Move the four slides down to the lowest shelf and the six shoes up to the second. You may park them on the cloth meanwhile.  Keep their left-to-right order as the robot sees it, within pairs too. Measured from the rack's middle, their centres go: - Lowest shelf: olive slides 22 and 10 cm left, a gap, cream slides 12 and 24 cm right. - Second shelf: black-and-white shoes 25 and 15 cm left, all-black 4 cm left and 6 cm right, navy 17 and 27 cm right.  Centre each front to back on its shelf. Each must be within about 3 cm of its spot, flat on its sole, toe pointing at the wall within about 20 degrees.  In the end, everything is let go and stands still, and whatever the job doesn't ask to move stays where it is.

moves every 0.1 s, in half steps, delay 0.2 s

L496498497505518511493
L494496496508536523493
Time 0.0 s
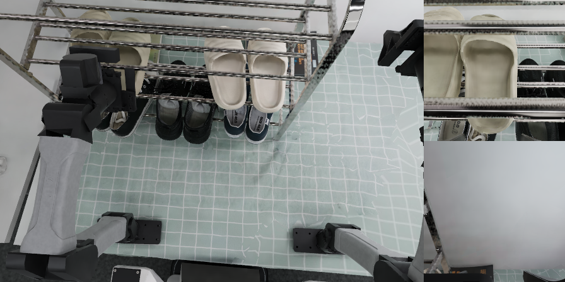C572 R593615341508511599600500492074 L441667333503570571600502493074

L490490489516566543487
L487494482519586559487
L487504477521600572487
L490510478522606580490
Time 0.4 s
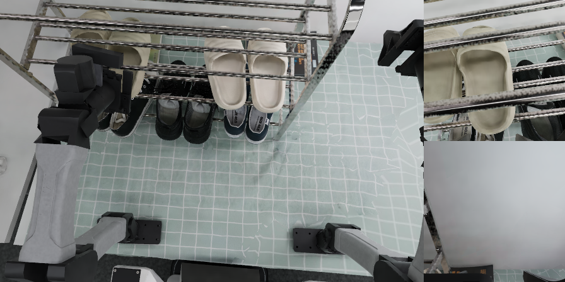C572 R593615341508511599600500492074 L440663332508565575596515476054

L496516482521606583489
L499518483521604583500
L504526480519598577500
L505536473514590571500
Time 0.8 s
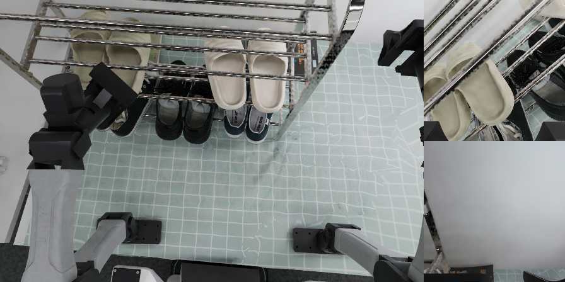C572 R593615341508511599600500492074 L437660328521560577563552443037

L506534480507564552500
L505530487501540535500
L506532493495522518500
L503538492489512510500
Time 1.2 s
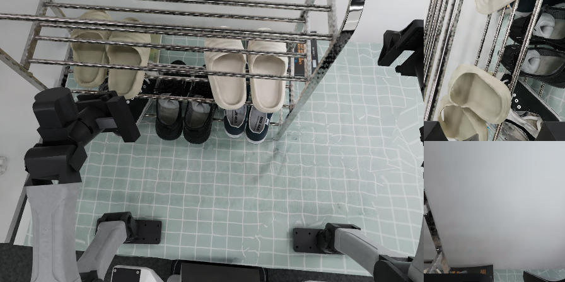C572 R593615341508511599600500492074 L436658326530558576520574436037

L504540489486508504500
L504542489487506502500
L504542489487506500500
L503542488487504500500
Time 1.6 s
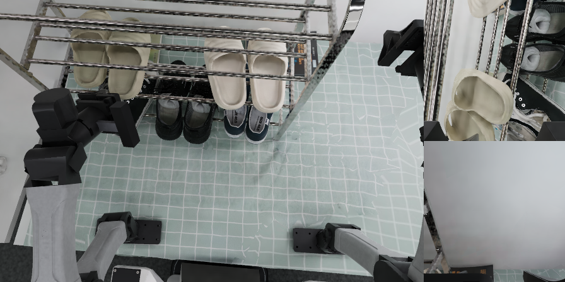C572 R593615341508511599600500492074 L436657327530557576512577437037

L503542488487504500500
L503542488487504500500
L504542489485504501500
L504542489484504499500
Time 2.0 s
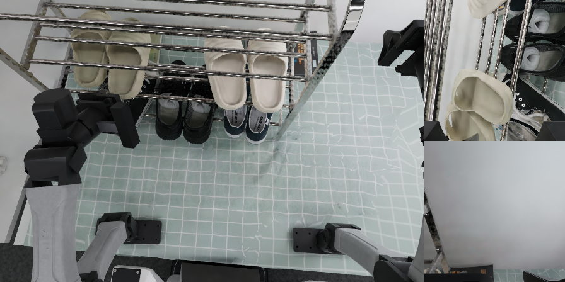C572 R593615341508511599600500492074 L437657327530557576511577437037

L502542490484504499500
L502542490484504499500
L502542490484504499500
L502542490484504499500
L502542490484502499500
L502542490486502498500
L502540490486502498500
L502540490486502498500
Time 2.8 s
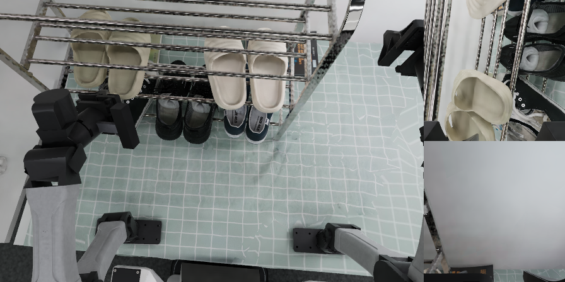C572 R593615341508511599600500492074 L437657327531558576510577437037

L502536490487502500500
L502538490487502500500
L500538491487502500500
L500536491487502500500
L502536490487502500500
L502538490486502498500
L502538490486502498500
L503546507488498499500
L504556522490494498500
L512568539490494498500
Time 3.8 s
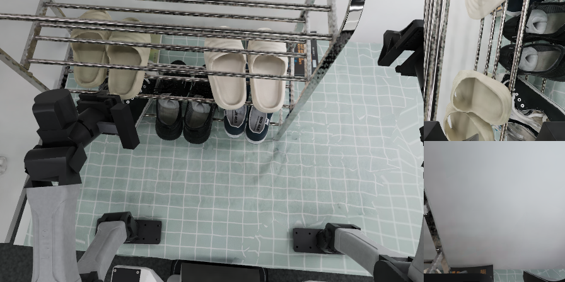C572 R593615341508511599600500492074 L437658326531558575510577437037

L517570554493494499500
L516566557495494498500
L514560553496494500500
L512552545496494500500
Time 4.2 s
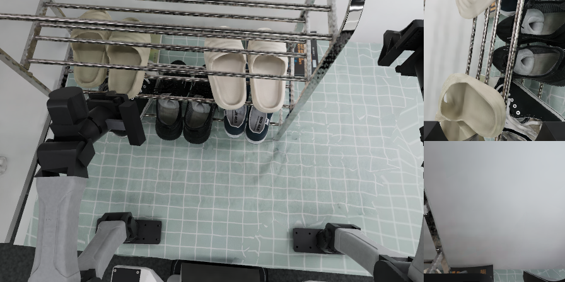C572 R593615341508510599600500492074 L440665330533560573510575434037

L512548541496494500500
L508538527496496500500
L503528516
L500524509
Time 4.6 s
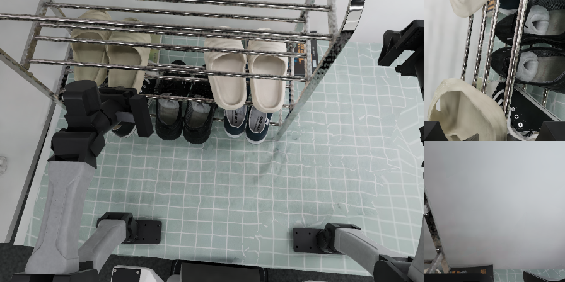C572 R593615341508510599600500492074 L442670336533560573509574434037

L501524506
L501524506
L501524506494496501500
L500526504494498501500
L500526504494496501500
L500526504494496501500
L498524505494496501500
L500526504494498501500
L500526504494496501500
L500524504494496501500
L498524505494496501500
L500524504496498500500
L500524504496498500500
L498526505494496501500
L498526505494496501500
L498526505494496501500
L498526505494496501500
L498526505494496501500
L498526505494496501500
L498526505494496501500
L498526505494496501500
L500524504496498500500
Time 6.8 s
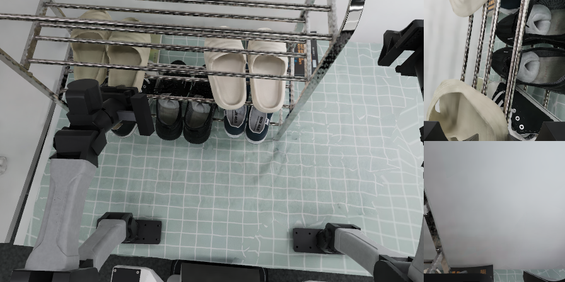C572 R593615341508510599600500492074 L442671337533560573509575434037

L499520503
L500520500494498501500
L501520497494498501500
L501518497494498501500
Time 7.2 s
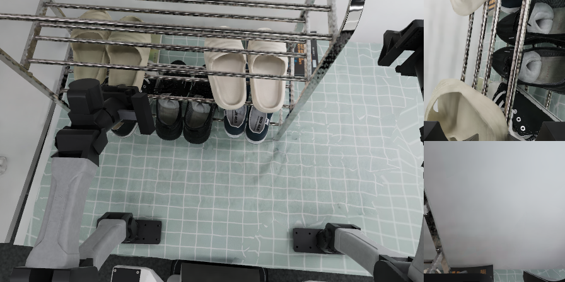C572 R593615341508510599600500492074 L442671338533560573510575435037

L500520496493498499500
L500520496493498499500
L500520496493498499500
L501522497491500500500
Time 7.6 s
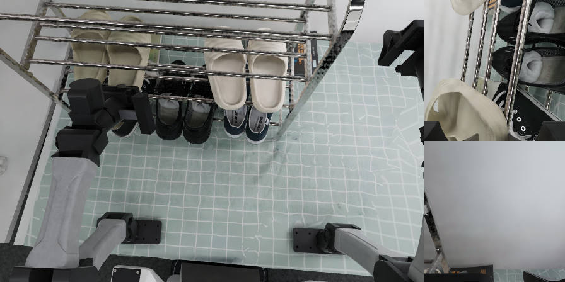C572 R593615341508510599600500492074 L442671338532560573510575435037

L501526497489502501500
L503530496487504500500
L503532496484506499500
L500532496485504501500
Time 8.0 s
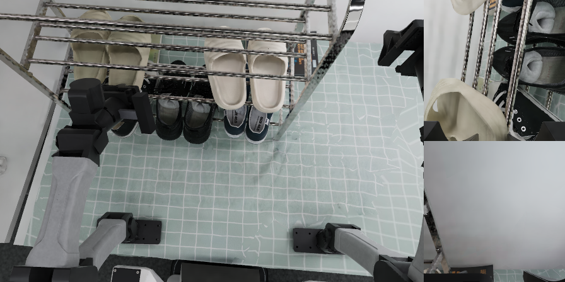C572 R593615341508510599600500492074 L442671339532560574510575435037

L501530493485506501500
L502530490485506501500
L502530490485504501500
L501530488484504499500
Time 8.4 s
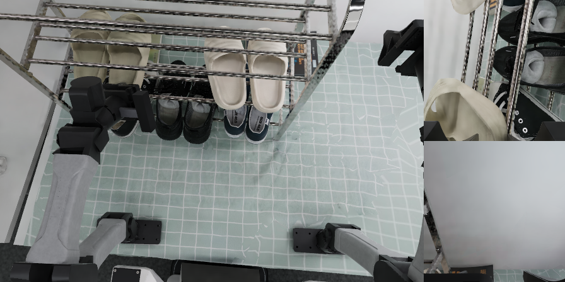C572 R593615341508510599600500492074 L442672340532560573509575435037

L501530488484504499500
L503530488484504499493
L503530488484504499493
L503528488485504501487
L502522486487504500487
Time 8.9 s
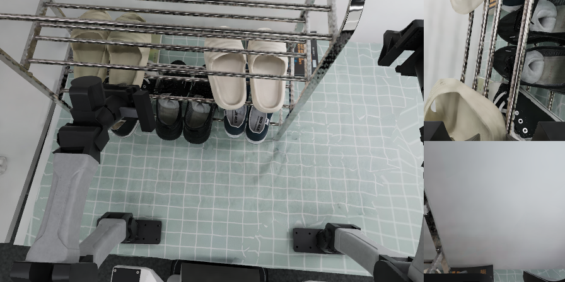C572 R593615341508510599600500492074 L443672340532560573509575434030

L502520486488504499487
L501516488488504499489
L501516488488504499490
L501516488488504499491
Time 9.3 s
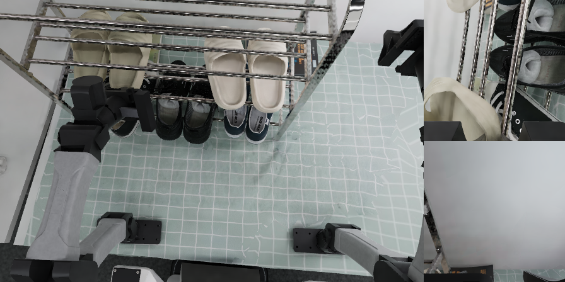C572 R593615341508510599600500492074 L443673340532562572509574433017

L501516488488504499494
L501516488488504499494
L500522476488504499490
L498526463489504501490
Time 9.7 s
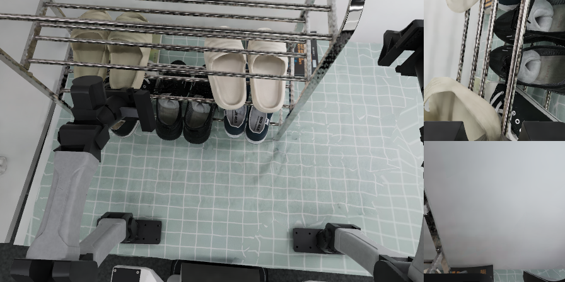C572 R593615341508510599600500492074 L443673340532562571509573432015

L497530446489502501490
L495534429487502502490
L494534417487500500490
L492534418485500501490
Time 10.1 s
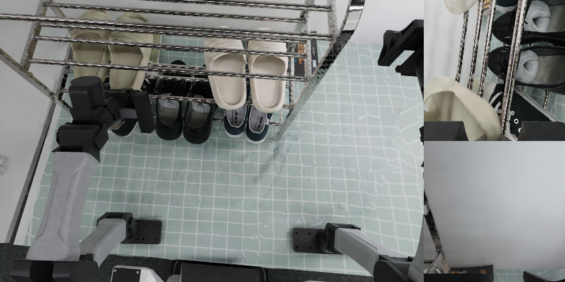C572 R593615341508510599600500492074 L442673338533562571508573432015

L494532430487500500490
L494528445487500502490
L496526460490500502490
L497528466490500502490
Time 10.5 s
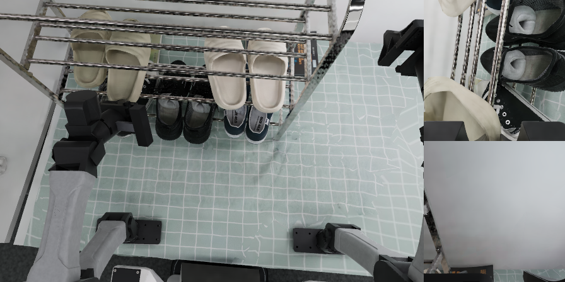C572 R593615341508510599600500492074 L442674331534562571509573432015

L496528469490500502540
L497528470489500501540
L496526473490500502536
L497516479494500501514
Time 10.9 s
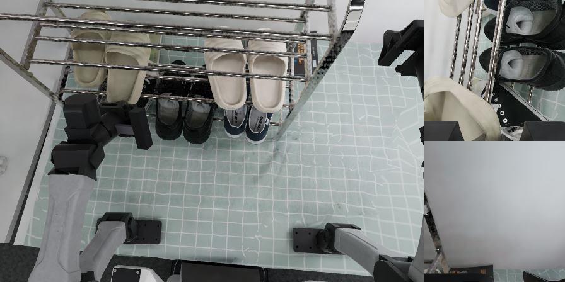C572 R593615341508510599600500492074 L442674329534563570509572431031

L498506486
L497502488
L497504488
L494482512520500504500
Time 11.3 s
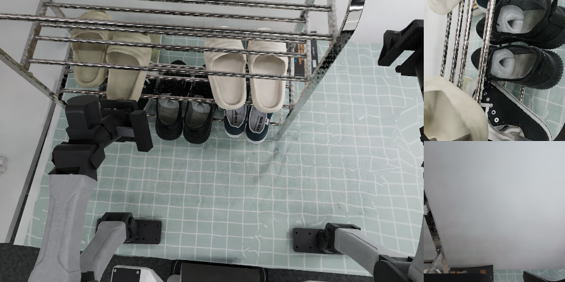C572 R593615341508510599600500492074 L441677327534566568508569428056

L492462535538498506500
L487466544553496508500
L483468548561494511500
L484478536553494510500
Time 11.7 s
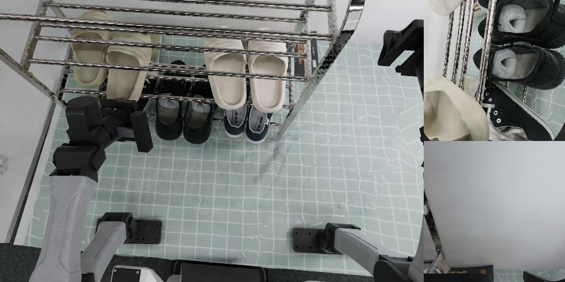C572 R593615341508510599600500492074 L441677329534562571508573432056

L486488527540494510500
L487490515526494508500
L489494505514494507500
L488494499509494505493
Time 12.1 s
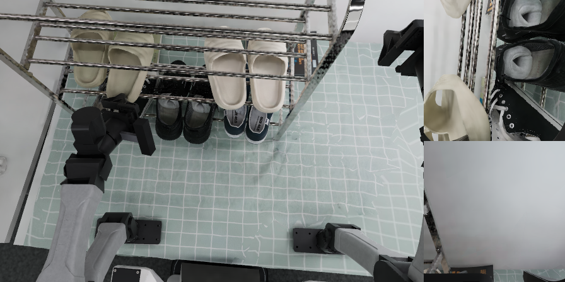C572 R593615341508510599600500492074 L441678333533549581506585447056

L490494498509494505493
L489496496506494504487
L490502494504494505487
L491502491504494503487
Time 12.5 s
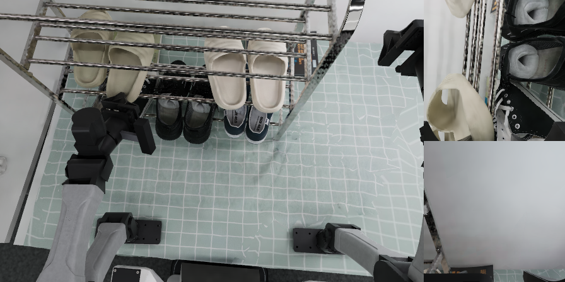C572 R593615341508510599600500492074 L441677334532546583505587450045

L491514486496494502487
L494512487498494501487
L492520484495494503487
L492520484495494503493
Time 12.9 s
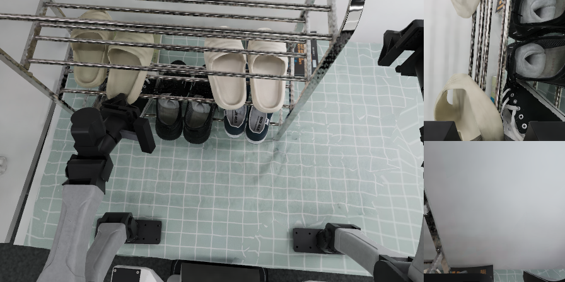C572 R593615341508510599600500492074 L440675335532542585504589454023

L492520484495494503488
L492520484495494503489
L491520485495494503493
L491520485495494503493
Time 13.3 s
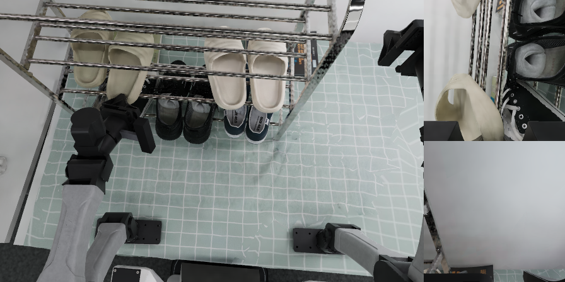C572 R593615341508510599600500492074 L440674335532542585504589454020

L492528473487494502493
L492536464483496501490
L492520455485496501490
L494504450487498500490
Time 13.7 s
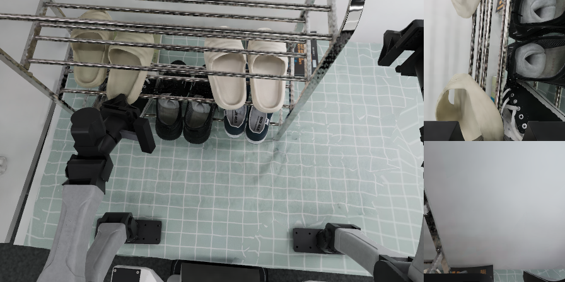C572 R593615341508510599600500492074 L440674335532542585504589454019

L495504456488496499490
L498502468492496497490
L499504478494496496490
L498504481494496496490
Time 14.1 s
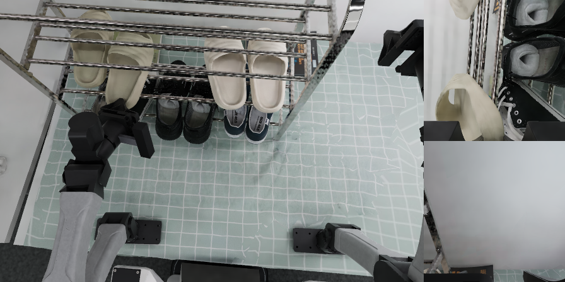C572 R593615341508510599600500492074 L440674331532544584504588452019

L498504481494496496490
L498504481494496496490
L498504481495496498490
L498504481494496496490
L499504483495496498490
L498504487495496498490
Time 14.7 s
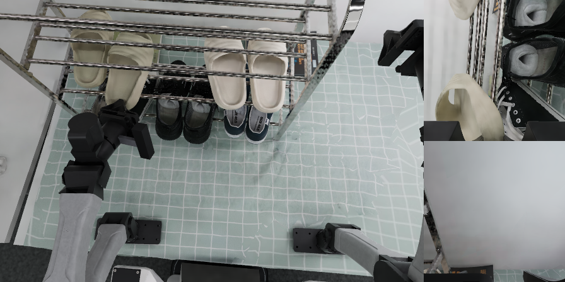C572 R593615341508510599600500492074 L440674331532545584504588452019

L498504487495496498490
L498504487495496498490
L497504488495496498490
L497504488496496497490
L497506488496496497490
L498506487496496497490
L498506487496496497490
L498506487495496498490
L498506487496496497490
L498506487496496497490
L497506488496496497490
L497506488496496497490
L499506489496496497490
L499506489
L499506489496496497490
L497506488496496497490
L497506488496496497490
L498506490496496497490
L498506492
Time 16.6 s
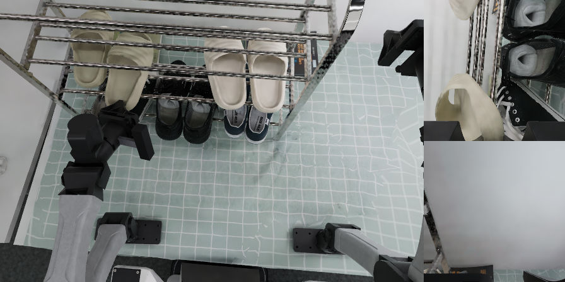C572 R593615341508510599600500492074 L440674330532545584505587452019

L498506492
L499512478494494496490
L500518467493490494490
L507522439492488493490
L515528420490490494490
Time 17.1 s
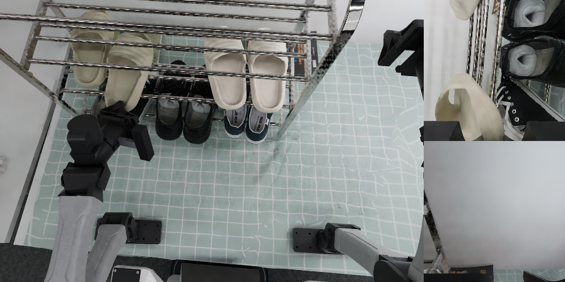C572 R593615341508510599600500492074 L440673329531545584505587451019

L526506399492496497490
L533482387496500500490
L538478378492512502490
L536472375490522502490
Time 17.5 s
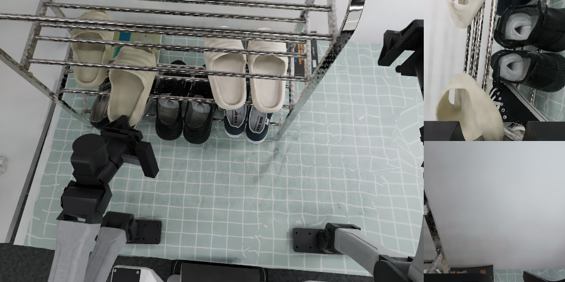C572 R593615341508510599600500492074 L445673317532545583507587451019

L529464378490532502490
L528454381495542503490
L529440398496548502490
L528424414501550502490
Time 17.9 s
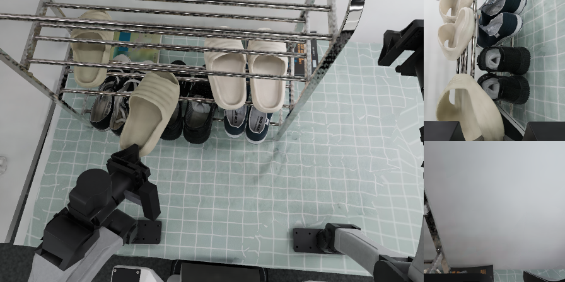C572 R593615341508510599600500492074 L455669296548550572495583445019

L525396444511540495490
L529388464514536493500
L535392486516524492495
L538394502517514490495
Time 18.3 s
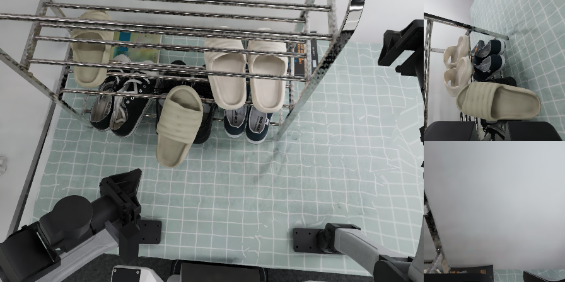C572 R593615341508510599600500492074 L460656280568550553479584450005

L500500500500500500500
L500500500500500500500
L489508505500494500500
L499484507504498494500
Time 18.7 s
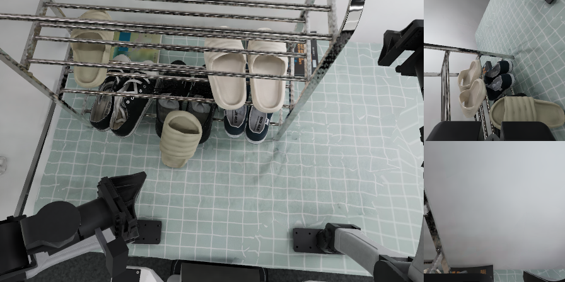C572 R593615341508510599600500492074 L465647277576548545473585455000

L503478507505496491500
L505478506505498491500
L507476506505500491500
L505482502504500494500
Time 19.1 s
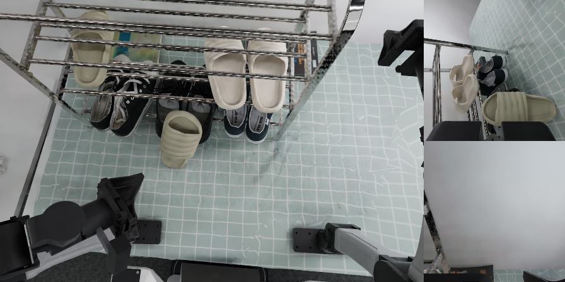C572 R593615341508510599600500492074 L463650277573550545471584453000

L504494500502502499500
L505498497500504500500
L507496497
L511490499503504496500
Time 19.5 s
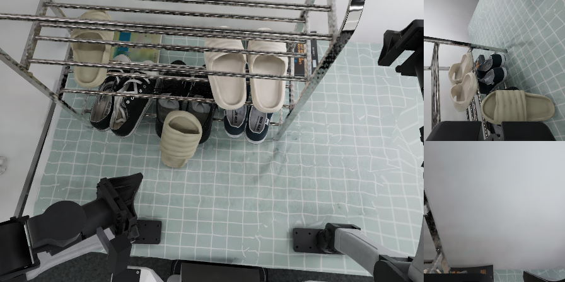C572 R593615341508510599600500492074 L463650277572552546471583453000

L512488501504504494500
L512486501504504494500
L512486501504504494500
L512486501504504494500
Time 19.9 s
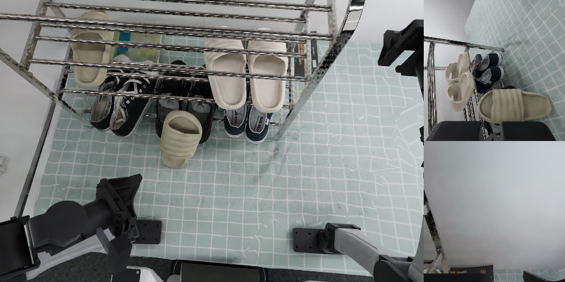C572 R593615341508510599600500492074 L462652277571553545469582452000

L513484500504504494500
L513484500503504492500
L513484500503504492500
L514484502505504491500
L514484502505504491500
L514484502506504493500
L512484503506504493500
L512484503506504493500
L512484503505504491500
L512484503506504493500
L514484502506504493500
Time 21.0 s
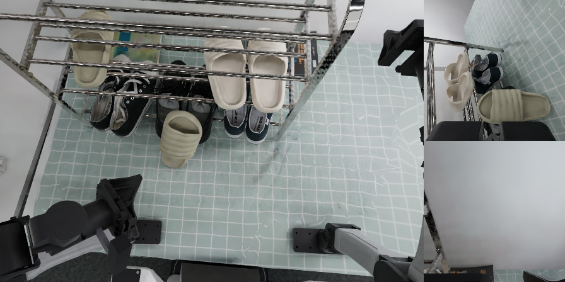C572 R593615341508510599600500492074 L462652277571554545469582452000

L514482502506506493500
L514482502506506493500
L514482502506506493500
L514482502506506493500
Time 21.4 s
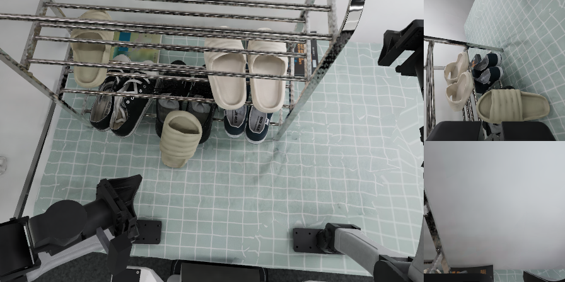C572 R593615341508510599600500492074 L462652277571554545470582451000

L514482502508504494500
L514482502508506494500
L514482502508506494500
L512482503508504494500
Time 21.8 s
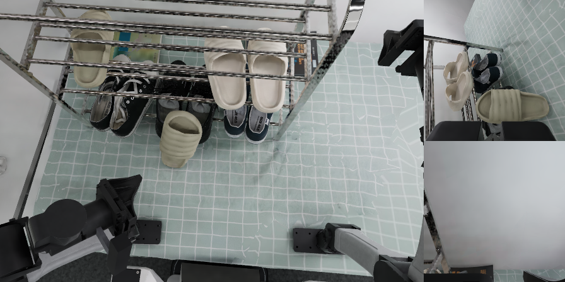C572 R593615341508510599600500492074 L462652277571554545470581450000

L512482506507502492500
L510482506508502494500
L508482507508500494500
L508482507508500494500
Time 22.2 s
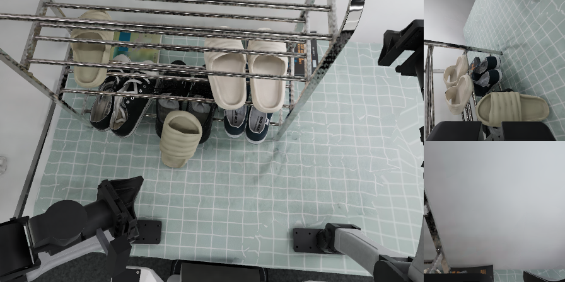C572 R593615341508510599600500492074 L463652276573554543468581451000

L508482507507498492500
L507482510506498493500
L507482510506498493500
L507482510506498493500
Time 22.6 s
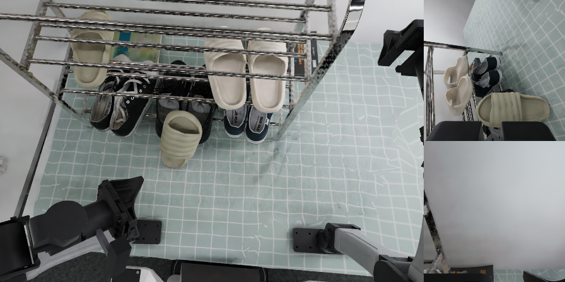C572 R593615341508510599600500492074 L463652276573554542468582452000

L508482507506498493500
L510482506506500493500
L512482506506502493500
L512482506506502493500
